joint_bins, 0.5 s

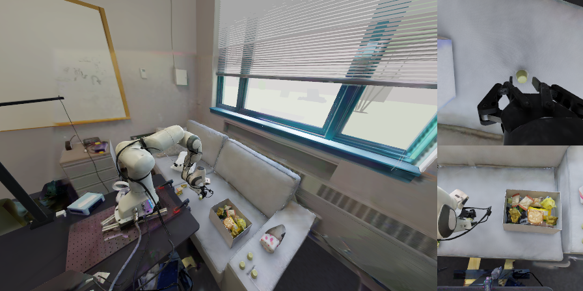R joints 10 76 -1 -108 3 185 -4, 458 74 44, 0 0 -100, -17 99 0, 54. Camera -73 -677 1075, 62 64 -45, 74 -67 6

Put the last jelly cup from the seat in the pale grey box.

128 137 128 137 128 128 128 166
